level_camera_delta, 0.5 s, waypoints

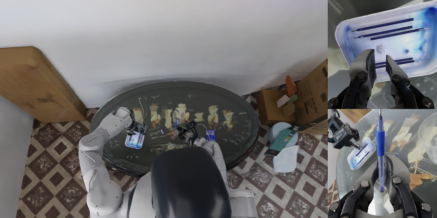R 102 1226 410, -76 27 59, 64 51 58, 8. L -172 1339 424, 25 96 -10, -37 0 -93, 14. Camera 1379, 2 91 41, 100 -2 0

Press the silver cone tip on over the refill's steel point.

R500500500500500500492 L499513500501501501501
